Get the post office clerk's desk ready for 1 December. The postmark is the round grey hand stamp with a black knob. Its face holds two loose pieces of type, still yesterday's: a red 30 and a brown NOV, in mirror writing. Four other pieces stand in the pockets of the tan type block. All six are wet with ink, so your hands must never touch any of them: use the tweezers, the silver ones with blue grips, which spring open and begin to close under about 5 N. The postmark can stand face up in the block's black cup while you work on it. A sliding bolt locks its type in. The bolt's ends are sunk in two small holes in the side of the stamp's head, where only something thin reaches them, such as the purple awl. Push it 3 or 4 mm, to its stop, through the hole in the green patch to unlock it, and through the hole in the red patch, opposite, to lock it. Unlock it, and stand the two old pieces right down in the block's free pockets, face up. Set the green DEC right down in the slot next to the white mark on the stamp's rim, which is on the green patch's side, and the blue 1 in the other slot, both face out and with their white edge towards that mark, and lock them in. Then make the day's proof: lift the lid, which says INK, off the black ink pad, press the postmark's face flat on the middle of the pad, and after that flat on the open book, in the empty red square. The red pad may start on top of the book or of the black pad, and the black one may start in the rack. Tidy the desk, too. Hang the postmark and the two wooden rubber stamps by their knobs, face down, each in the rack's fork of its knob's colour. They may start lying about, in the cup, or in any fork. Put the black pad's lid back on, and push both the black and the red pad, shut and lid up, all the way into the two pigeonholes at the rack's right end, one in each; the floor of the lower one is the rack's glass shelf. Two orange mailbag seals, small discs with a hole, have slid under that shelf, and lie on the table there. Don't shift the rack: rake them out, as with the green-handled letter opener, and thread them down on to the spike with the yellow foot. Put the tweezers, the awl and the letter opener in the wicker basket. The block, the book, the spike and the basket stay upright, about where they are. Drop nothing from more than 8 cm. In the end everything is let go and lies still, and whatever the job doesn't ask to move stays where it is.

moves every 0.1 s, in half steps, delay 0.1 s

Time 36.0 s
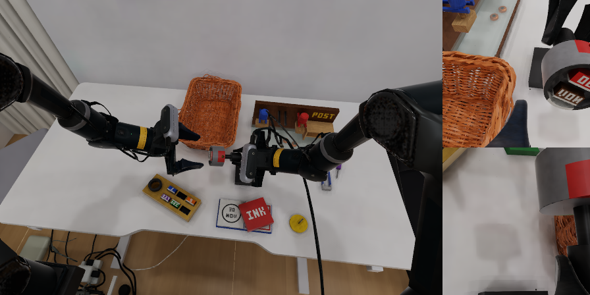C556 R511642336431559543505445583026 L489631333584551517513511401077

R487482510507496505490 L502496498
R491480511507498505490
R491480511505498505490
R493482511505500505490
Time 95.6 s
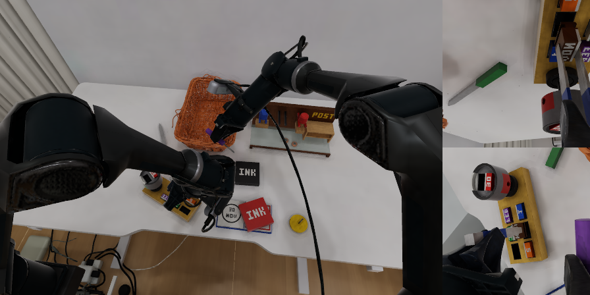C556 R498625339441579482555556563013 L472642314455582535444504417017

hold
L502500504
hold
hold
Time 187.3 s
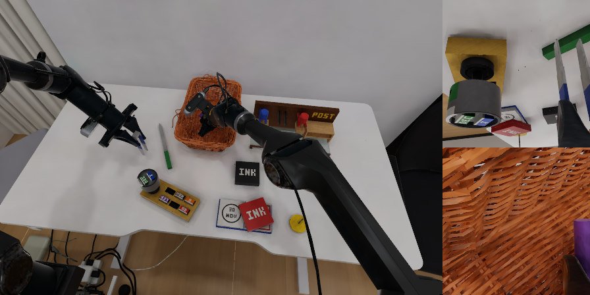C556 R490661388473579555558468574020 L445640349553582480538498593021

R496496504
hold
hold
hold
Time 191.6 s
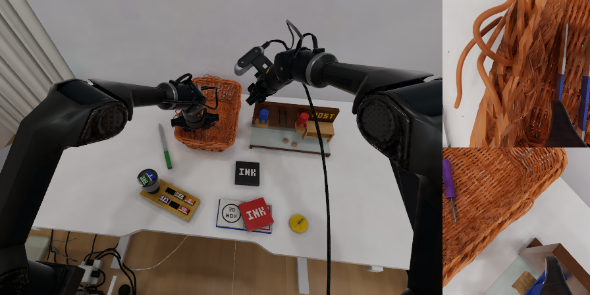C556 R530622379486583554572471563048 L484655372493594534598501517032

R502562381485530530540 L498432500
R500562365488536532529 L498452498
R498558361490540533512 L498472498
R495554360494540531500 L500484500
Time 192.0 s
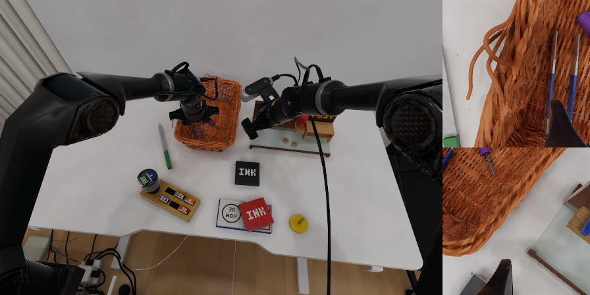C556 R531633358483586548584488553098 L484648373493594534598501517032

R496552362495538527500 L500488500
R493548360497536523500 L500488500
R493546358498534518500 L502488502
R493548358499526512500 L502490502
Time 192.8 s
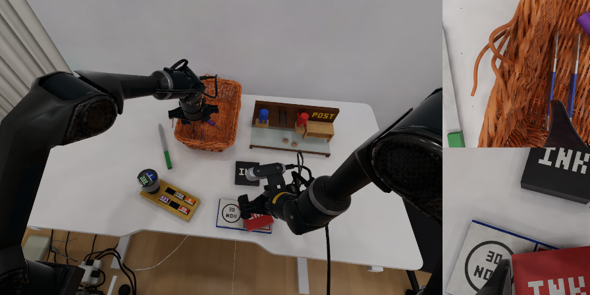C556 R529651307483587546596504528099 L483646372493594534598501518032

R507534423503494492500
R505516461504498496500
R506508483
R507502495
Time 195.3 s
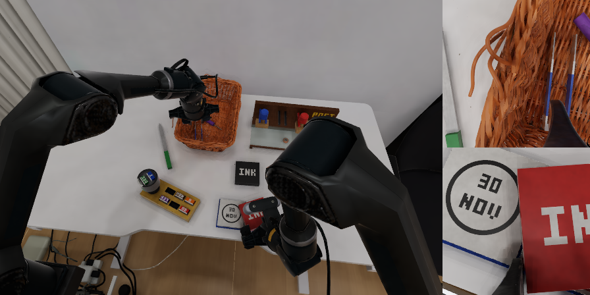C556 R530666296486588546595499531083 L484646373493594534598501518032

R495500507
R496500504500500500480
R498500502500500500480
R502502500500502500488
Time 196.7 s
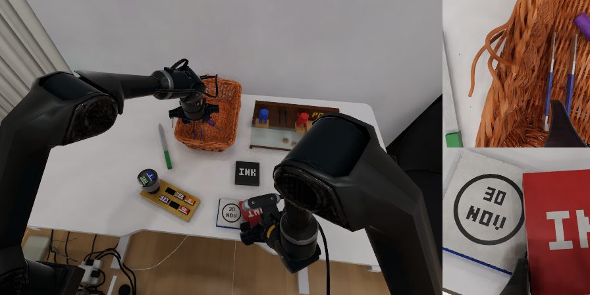C556 R529661299486587547596500528076 L484646373493594534598501518032

R594444579500518498490
R607456590500518498490
R610470598502518498490
R605478606504518500490
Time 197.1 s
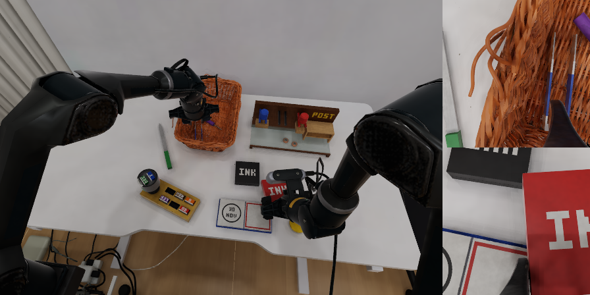C556 R548655313496588547599499511076 L484646373493594534598501518032

R602488615504518502490
R604498615504518502490
R604514613504518500490
R605526604502520498490
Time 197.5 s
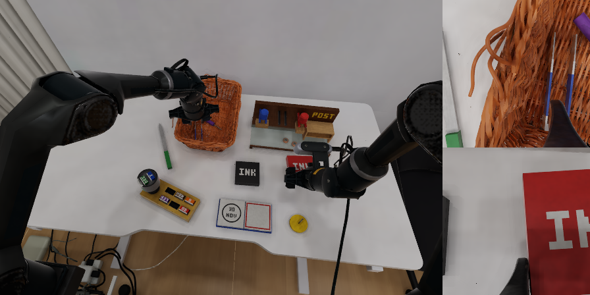C556 R564655330501587549600500498076 L484646373493594534598501518032

R589530590502516498490
R576530580502514500490
R547524559502506500490
R528520547
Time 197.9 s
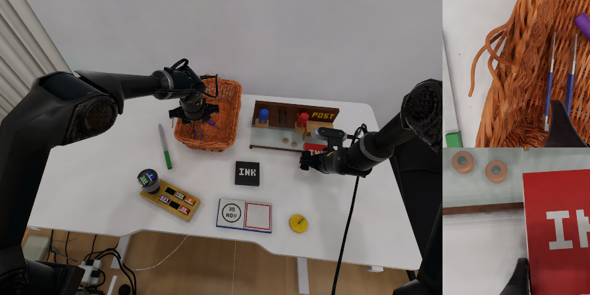C556 R581662345507588548599500485076 L484646373493594534598501518032

R509508529
R502498518
R498496504
R498496502
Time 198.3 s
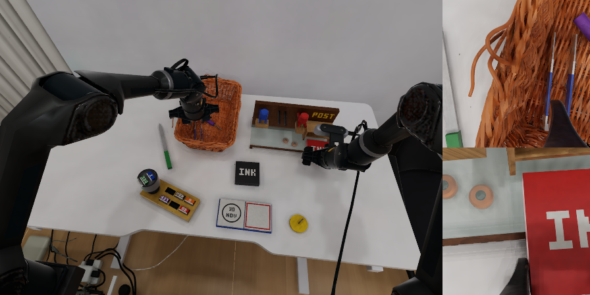C556 R582664348508587549599500485076 L484646373493594534598501518032

R498496502
R496496502
R498498500
hold
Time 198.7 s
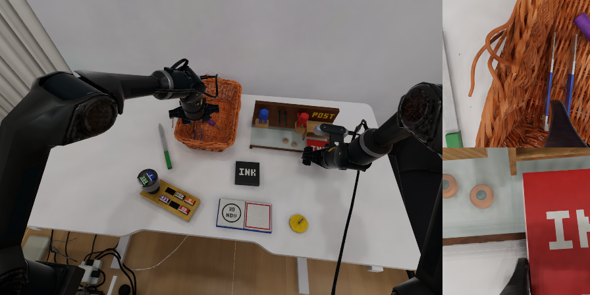C556 R582664348507587549599500486076 L484646373493594534598501518032

hold
R498498500
R496498500
R496498502502500498490
R498498502
R499498506
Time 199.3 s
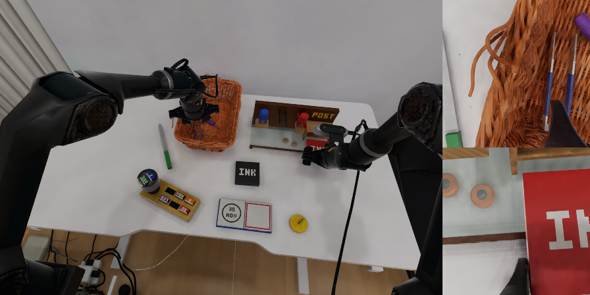C556 R582664348507587549599499486076 L484646373493594534598501518032

R499496508
R499496512
R500496514
R500498516
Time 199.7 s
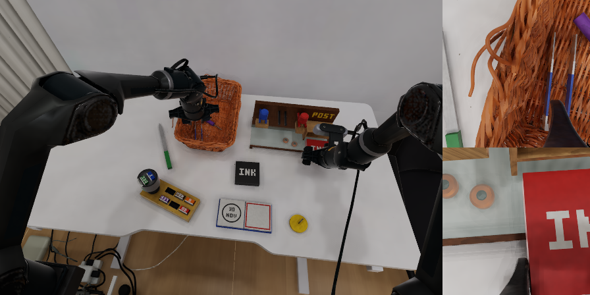C556 R582664349508587548599499486076 L484646373493594534598501518032

R502498518
R502498518
R502498516
R502498514
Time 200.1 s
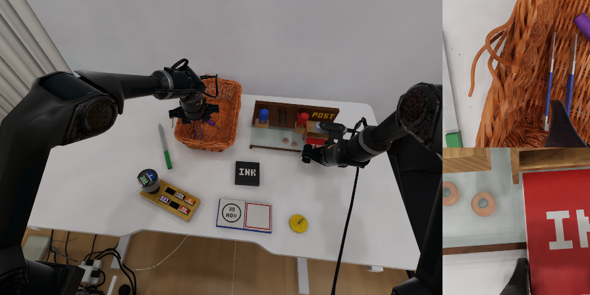C556 R582663350507587548599499486076 L484646373493594534598501518032

R502500514
R501500512
R501500510
R501498508
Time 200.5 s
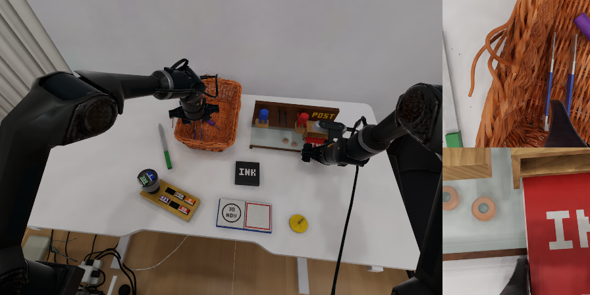C556 R582664351507587548599499486076 L484646373493594534598501518032

R503498508
R501498506
R501498506
R500498504
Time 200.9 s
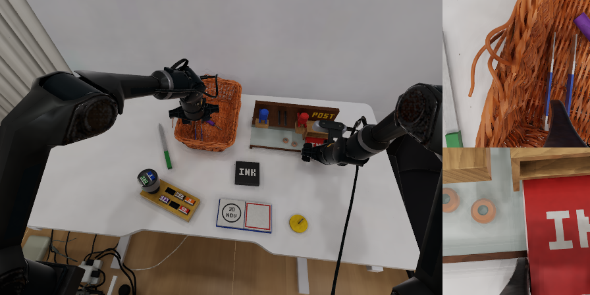C556 R583664351508587548599499486076 L484646373493594534598501518032

R500498504
hold
hold
hold
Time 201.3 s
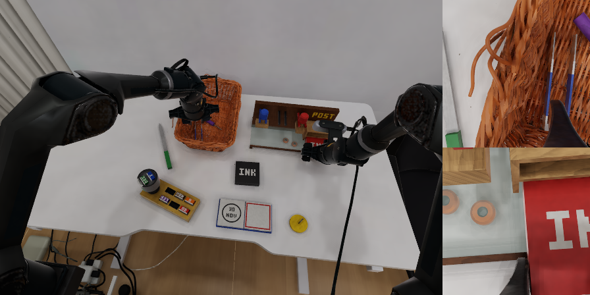C556 R583664352508587549599499486076 L484646373493594534598501518032

hold
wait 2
R501500510502498498490
R503498522
R504498534
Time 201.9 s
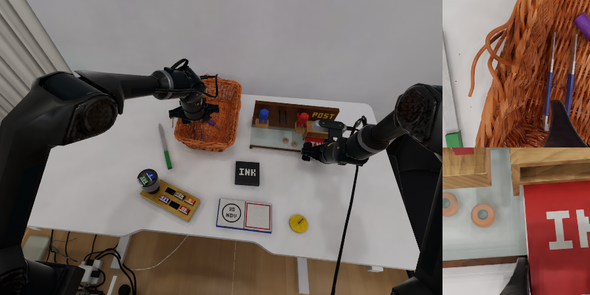C556 R583663353508586550599498487076 L484646373493594534598501518033

R504498538
R504498538
R506500536
R505500528
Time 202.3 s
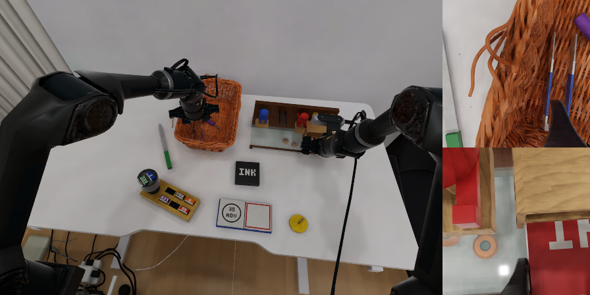C556 R584663360508586550599498487076 L484646373493594534598501518033

R504500520
R503500512
R503500508
R503500508
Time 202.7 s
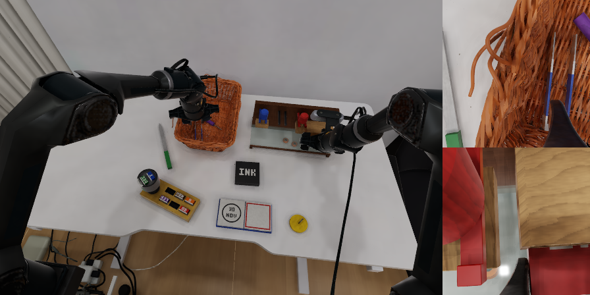C556 R584663362508586550599498487076 L484646373493594534598501518033

R503500508
R503500508
R503500508
R505500507502498500514
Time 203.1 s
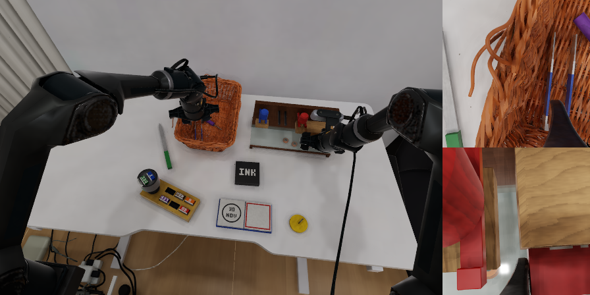C556 R584663362508587549599498487076 L484646373493594534598501518033

R505500507502498500511
R503500506502500500507
R504502498
hold
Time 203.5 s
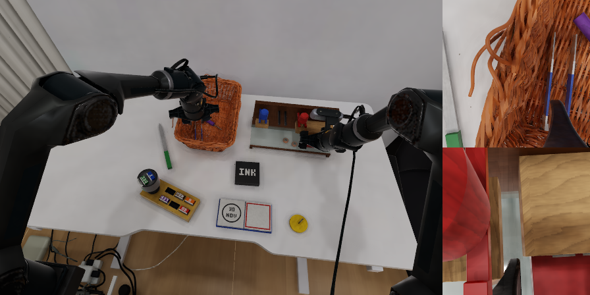C556 R583663363508586550599498488086 L484646373493594534598501518033

hold
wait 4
R501484488 L493496491496496498500
R497466476 L486490484492494497500
R496458470 L479484472487492495500
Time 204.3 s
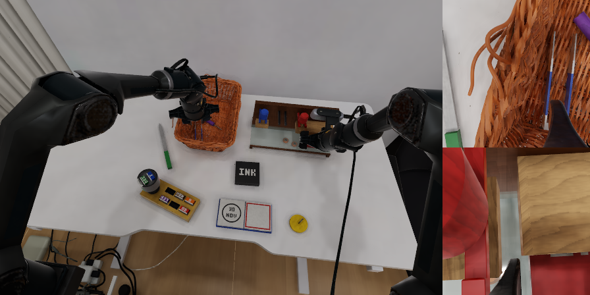C556 R584662363508586551599498488086 L484646372493594534598500519033

R494460468 L470482465483490494500
R493476477 L458480453477488493500
R494490483 L449478442471484489500
R494500487 L432476415458478485500
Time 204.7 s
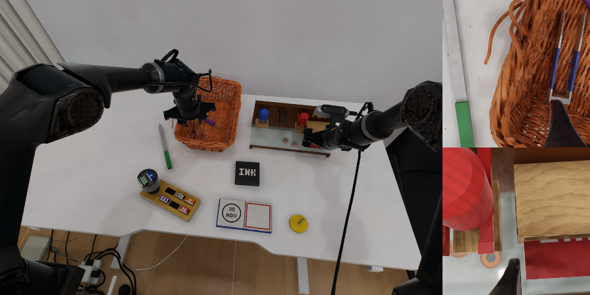C556 R584656360509585552599498487086 L480641365497597522597498525033

R494502487 L419474393447472480500
R494502487 L404486370437466475500
R495502489 L398496357430464470500
R495504493 L400516355430462470540
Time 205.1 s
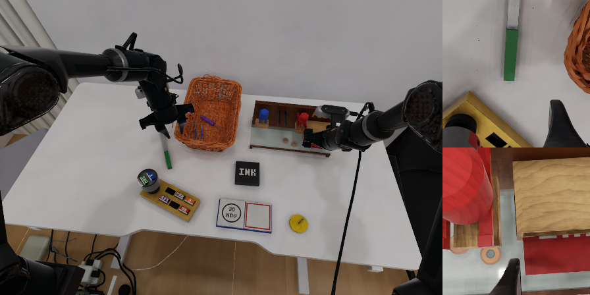C556 R584656359509585551599498487086 L466637347508599491590496544033

R495504495 L406528356432464470540
R496502496 L428530388447472476530
R498502498 L448526416459480481511
L474516453477490489500
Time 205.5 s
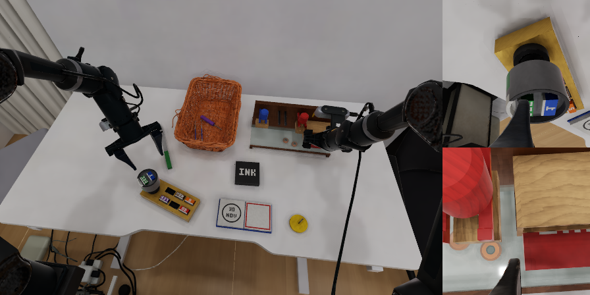C556 R583656359508586550599498487086 L452640330526590465580500560077

L488512469487496495500
L496508480492498499500
L498508482494498499500
L498508484494498499500
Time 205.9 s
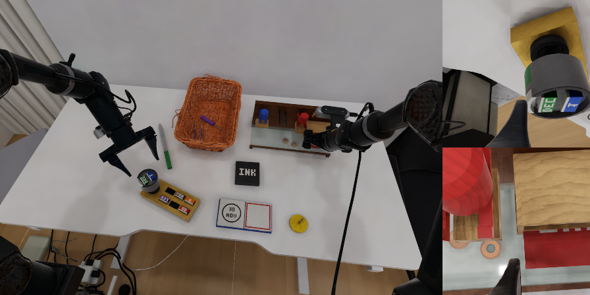C556 R583656359508586550599498487086 L451640328529588462579501562077

L496508484494498499500
L497506488
L499504492
L498504496
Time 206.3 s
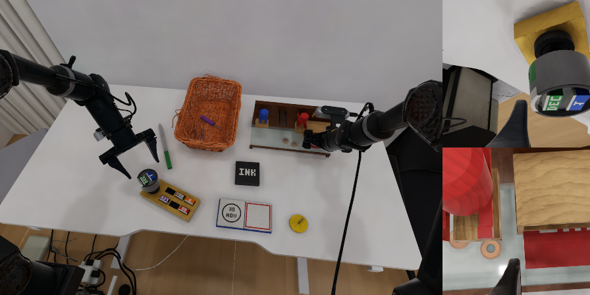C556 R583656359508586550599498487086 L451641326529587461579502562077

hold
hold
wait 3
L505514491
L510530485
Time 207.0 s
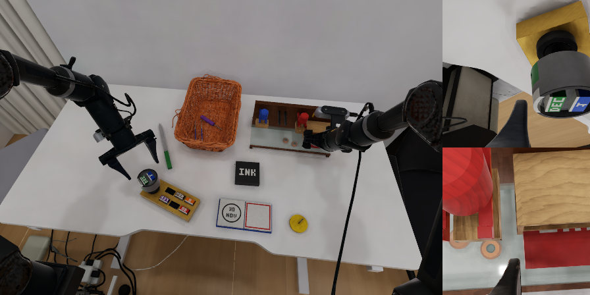C556 R583656359508586550599498487086 L451641326529587460578502562077

L514544480
L516550484
L519544488
L517538490
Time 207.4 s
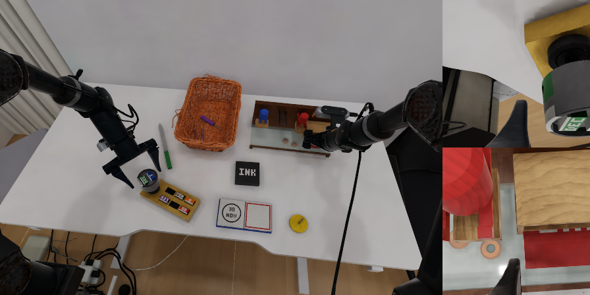C556 R583656359508586550599498487086 L452649321530586459578503563077

L512524497
L508512501
L504504504502500502486
L504502504502500502486
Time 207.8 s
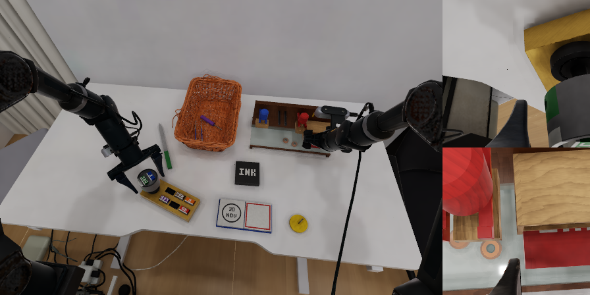C556 R583656359508586550599498487086 L453651320530586459578503563074

L502502504502500502492
L502502504
L502502504
hold
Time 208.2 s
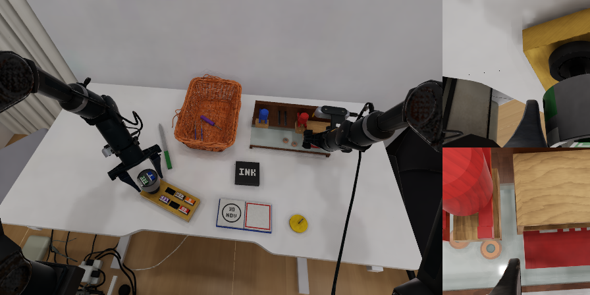C556 R583656359508586550599498487086 L454651321530587460578502562063

L500502502500500500480
L498500502500500500480
L498500500500500500488
L498502500500500500488
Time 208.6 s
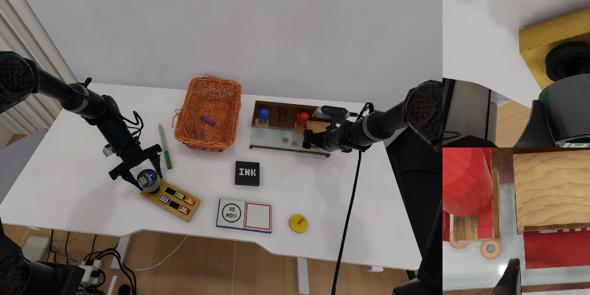C556 R583656359508586550599498487086 L454651321530587460578502563056

L498502500500500500488
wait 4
R486502484493508509500 L498480498
R474502469484518518500 L498458498
R442484452474536539500 L508436501510512503490
R415464442468548556500 L518418502521524506490
R394448440466554570500 L531430506535540508490
